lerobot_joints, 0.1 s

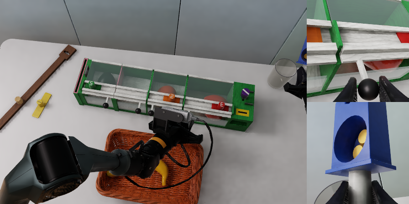R joints -23 127 -60 -36 -56 30, 534 -425 135, 98 12 -17, 7 -96 -26, 20. L joints -57 129 -61 -39 -38 -7, 353 -93 93, 71 -49 -50, -30 -86 42, 18. Camera 20 -35 939, 41 5 -91, 12 -99 0
{"right_j1.pos": -22.9, "right_j2.pos": 127.0, "right_j3.pos": -60.5, "right_j4.pos": -35.8, "right_j5.pos": -55.9, "right_j6.pos": 30.1, "right_grip.pos": 20, "left_j1.pos": -56.5, "left_j2.pos": 129.4, "left_j3.pos": -60.6, "left_j4.pos": -38.7, "left_j5.pos": -37.7, "left_j6.pos": -7.1, "left_grip.pos": 18}

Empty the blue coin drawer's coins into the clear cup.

{"right_j1.pos": -22.6, "right_j2.pos": 127.8, "right_j3.pos": -61.0, "right_j4.pos": -35.2, "right_j5.pos": -56.3, "right_j6.pos": 23.9, "right_grip.pos": 6, "left_j1.pos": -56.5, "left_j2.pos": 129.4, "left_j3.pos": -60.6, "left_j4.pos": -38.7, "left_j5.pos": -37.7, "left_j6.pos": -7.1, "left_grip.pos": 11}
